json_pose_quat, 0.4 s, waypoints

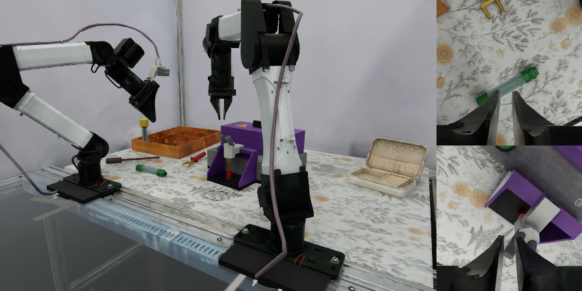R 276 17 210, 43 26 -87, 50 -86 -1, 11. L 198 232 195, 62 -36 -70, -48 -87 2, 13. Camera -482 -471 350, 81 53 -26, 55 -84 -1
{"right": {"position": [0.276, 0.017, 0.210], "rotation": [0.071, -0.933, -0.251, -0.249], "gripper": 0.011}, "left": {"position": [0.198, 0.232, 0.195], "rotation": [0.105, 0.893, -0.228, 0.374], "gripper": 0.013}}

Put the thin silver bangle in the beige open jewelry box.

{"right": {"position": [0.222, -0.011, 0.204], "rotation": [0.061, -0.906, -0.365, -0.204], "gripper": 0.018}, "left": {"position": [0.244, 0.271, 0.225], "rotation": [0.070, 0.889, -0.165, 0.422], "gripper": 0.014}}
